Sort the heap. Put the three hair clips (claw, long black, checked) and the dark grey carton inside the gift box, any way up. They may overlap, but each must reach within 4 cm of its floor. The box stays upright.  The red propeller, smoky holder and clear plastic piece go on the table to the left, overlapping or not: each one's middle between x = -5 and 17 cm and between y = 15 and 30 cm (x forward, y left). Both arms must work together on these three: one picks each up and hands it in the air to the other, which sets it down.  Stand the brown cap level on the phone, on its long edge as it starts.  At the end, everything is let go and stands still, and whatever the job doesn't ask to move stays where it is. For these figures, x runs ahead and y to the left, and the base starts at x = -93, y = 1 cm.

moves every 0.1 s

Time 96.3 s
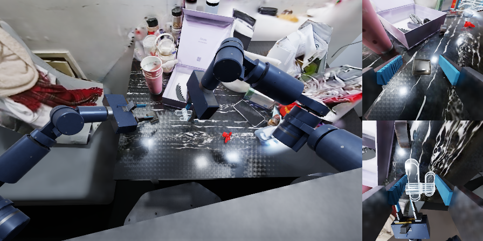C562 R509652336468594492525500403046e591600311 L470660345572558539548499412066e383615254 E488562

L571466476495516507500e535478538
L592450463495523513500e552462553
L565459469499517513500e543464540
L525481488501507506500e518484516
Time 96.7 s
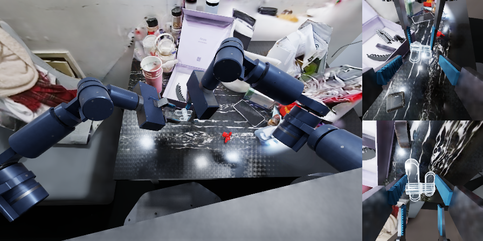C562 R509652336468594492525500403046e591600311 L498644333569570518526500403066e398605269 E488562

L504497499
hold
hold
hold
L502501500
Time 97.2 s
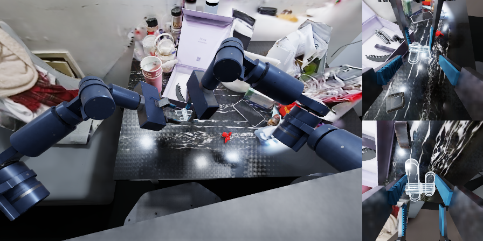C562 R509652336468594492525500403046e591600311 L499645333569571517525500403066e399604270 E488562

L504503501
L504504502e514507494
L504504502e516509493
L504504501
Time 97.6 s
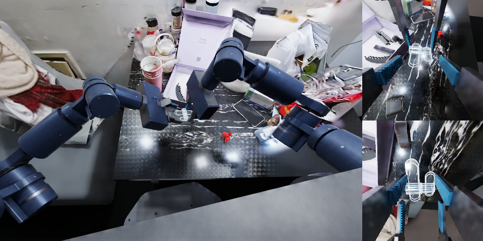C562 R509652336468594492525500403046e591600311 L500646334569570518525500403066e403606269 E488562

L503503501
L502502501
L502502500e510505495
L502502500e511506494
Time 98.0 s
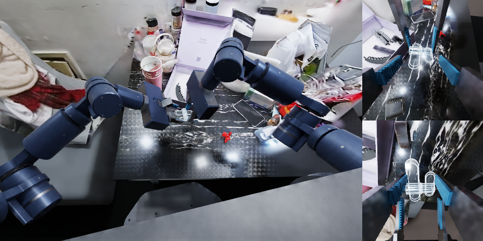C562 R509652336468594492525500403046e591600311 L501647334569570518525500403066e406607268 E488562

L503503500
L502502501
L502501500
L502502500
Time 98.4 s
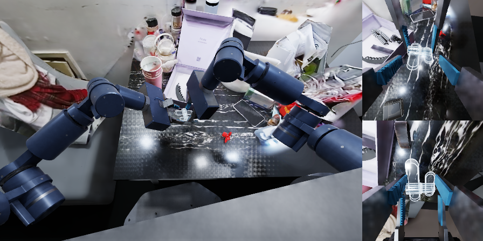C562 R509652336468594492525500403046e591600311 L502648334569571517525500403066e407607267 E488562

L501502500
L501502500
L502501501
L502501501e506502498
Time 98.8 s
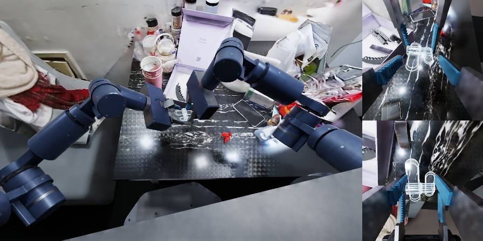C562 R509652336468594492525500403046e591600311 L503648335569570518525500403066e408607267 E488562

L502502500e506502497
L502502500
L501502500
L501501500
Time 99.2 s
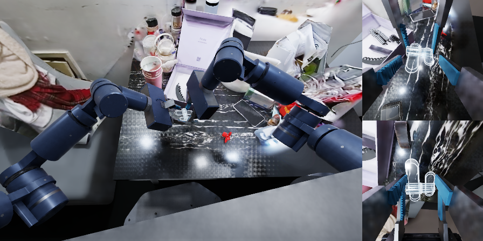C562 R509652336468594492525500403046e591600311 L503649335569571517525500403066e410608267 E488562

L501501500500500500495
L501500500500500500495
L500500500500500500490
L500500500500500500490
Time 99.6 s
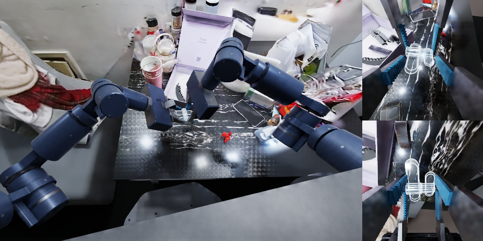C562 R509652336468594492525500403046e591600311 L503649335569571517525500403054e410608267 E488562

L500500500500500500490
L500500500500500500490
L500500500500500500490
L500500500500500500490
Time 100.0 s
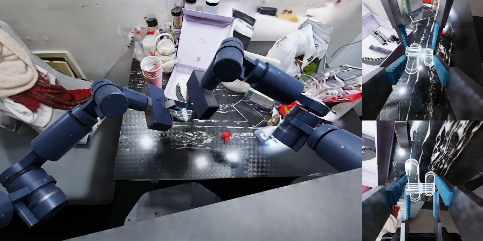C562 R509652336468594492525500403046e591600311 L503649335569571517525500403046e410608267 E488562

L500500500500500500495
L499500500500500500495
L500500500500500500495
L500500500500500500505
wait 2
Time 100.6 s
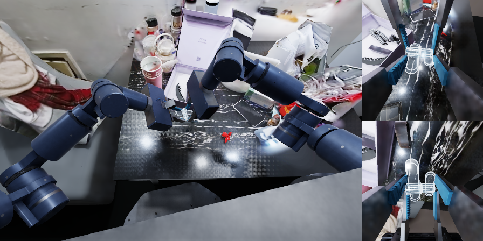C562 R509652336468594492525500403046e591600311 L503649335569571517525500403046e410608267 E488562

R500500499500500500516
R500500500500500500516
hold
hold
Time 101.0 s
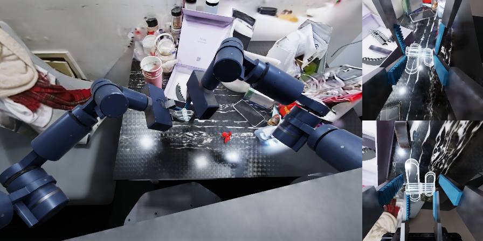C562 R509652336468594492525500403062e591600311 L503649335569571517525500403046e410608267 E488562

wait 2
R505496501
R509492502
R509491502
R509490502
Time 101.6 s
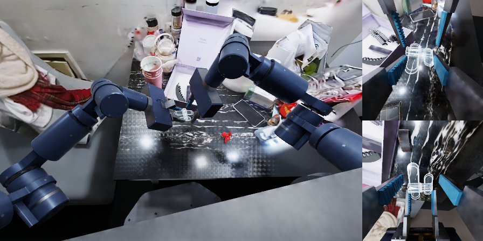C562 R512649337468594491525500403062e593600312 L503649335569571517525500403046e410608267 E488562

R510490503500500500495
R510491503500500500495e503502499
R505495501500500500490e500504497
R501499500500500500490
